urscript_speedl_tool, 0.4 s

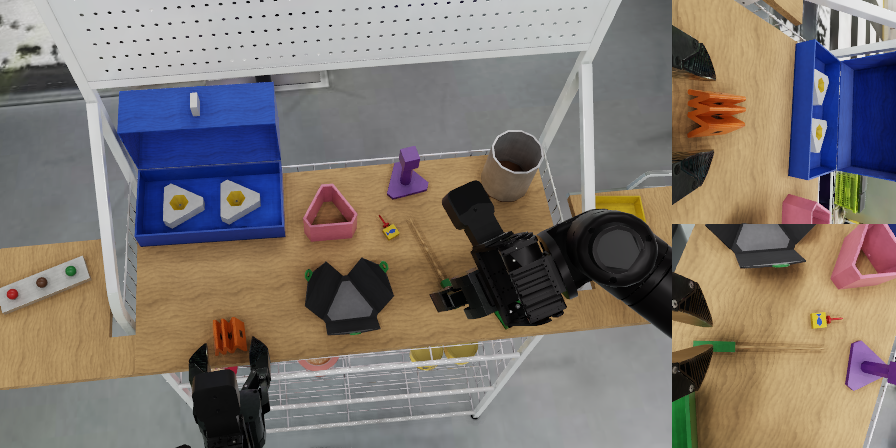R 166 947 351, -17 94 29, 89 2 45, 20. L -150 977 280, -15 51 85, 99 0 17, 60. Camera 1100, 0 90 43, 100 0 0

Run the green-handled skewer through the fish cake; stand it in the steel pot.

speedl(in_tool([-0.006, 0.016, -0.001, -0.03, -0.01, 0.04]), a=5) # right
rq_move(198) # right
speedl(in_tool([0.000, 0.000, 0.000, 0.00, 0.00, 0.00]), a=5) # left
rq_move(94) # left
